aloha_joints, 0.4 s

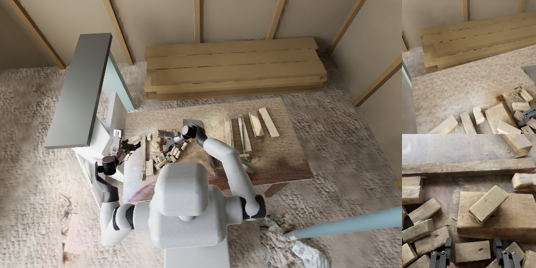R joints 64 -5 -100 -30 50 5 44, 489 164 24, 1 71 -70, 100 -1 0, 55. L joints 10 29 -18 -115 -15 53 -29, 466 327 168, 79 -23 -57, -28 -96 0, 71. Camera -127 -40 1279, 49 -3 -87, -8 -100 -1
[0.170, 0.499, -0.313, -2.011, -0.264, 0.929, -0.506, 1.00, 1.124, -0.093, -1.743, -0.522, 0.871, 0.088, 0.764, 0.78]

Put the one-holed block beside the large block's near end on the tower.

[0.170, 0.499, -0.313, -2.011, -0.264, 0.929, -0.506, 1.00, 1.115, -0.106, -1.745, -0.497, 0.869, 0.077, 0.767, 0.58]
